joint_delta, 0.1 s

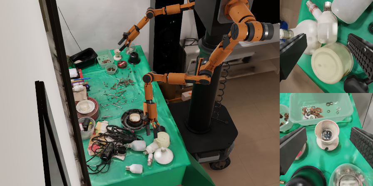R joints 93 -66 -85 -71 37 38 -18, 470 -500 97, 67 0 -75, -1 -100 -1, 65. L joints -97 -114 111 -59 48 93 -56, 411 321 84, 2 55 -84, 40 -77 -50, 61. Torso joints 90. Base. Camera 704 1499 1616, -13 -70 -70, -98 19 0

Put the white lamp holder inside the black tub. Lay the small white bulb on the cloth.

R506500499504495500500501 L499503499504498495496502 B500500500
